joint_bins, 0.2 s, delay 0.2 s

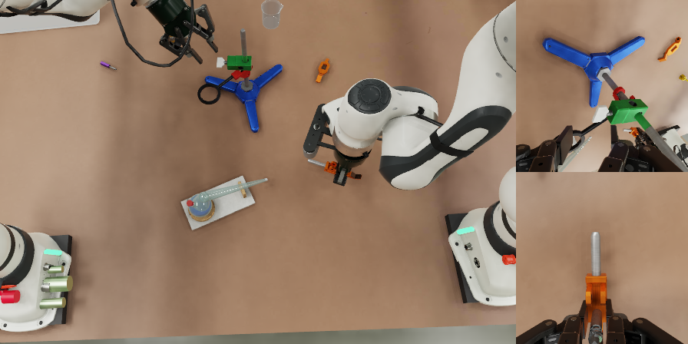R joints -4 8 58 -159 -26 161 13, 180 -213 52, 1 0 -100, 92 -39 1, 22. L joints -24 25 -8 -107 -43 118 -13, 449 98 178, -42 -54 -73, 29 -84 46, 46. Camera -185 -6 1067, 34 0 -94, -5 -100 -2

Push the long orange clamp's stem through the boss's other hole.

128 128 128 128 128 128 128 0 130 129 129 126 119 126 109 130
